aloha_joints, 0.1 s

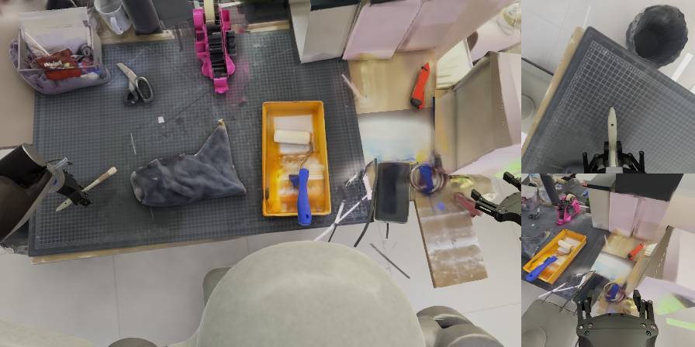R joints -70 30 83 -127 50 34 54, 253 -441 271, 78 29 -56, 36 -93 1, 69. L joints 64 115 -31 -85 133 -31 44, 385 449 56, 3 -5 -100, 84 54 0, 13. Camera 116 30 1066, 26 -3 -97, -10 -99 0
[1.116, 1.999, -0.544, -1.476, 2.328, -0.536, 0.773, 0.19, -1.219, 0.528, 1.448, -2.208, 0.877, 0.594, 0.947, 1.00]

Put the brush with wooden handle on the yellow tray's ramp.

[1.068, 1.984, -0.534, -1.495, 2.350, -0.555, 0.806, 0.00, -1.219, 0.528, 1.448, -2.208, 0.877, 0.594, 0.947, 1.00]
